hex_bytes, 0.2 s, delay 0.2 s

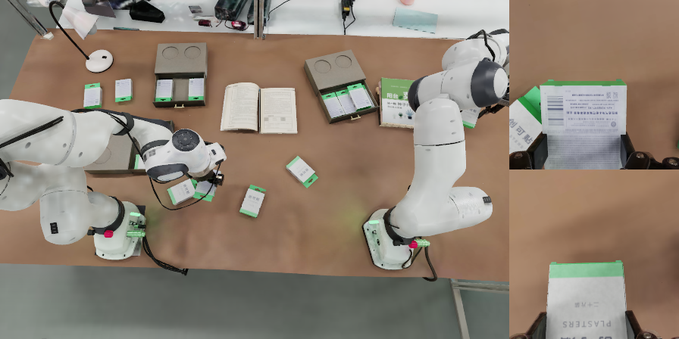R 919 982 623, -9 98 -19, -92 -1 39, 72. L -178 968 309, 0 100 -1, 97 -1 -24, 66. Camera 1073, 0 94 35, 100 0 0

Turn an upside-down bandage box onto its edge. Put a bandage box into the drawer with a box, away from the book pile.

7F38267EB7B45975852F5AD270F7FB7FA7F37713F7
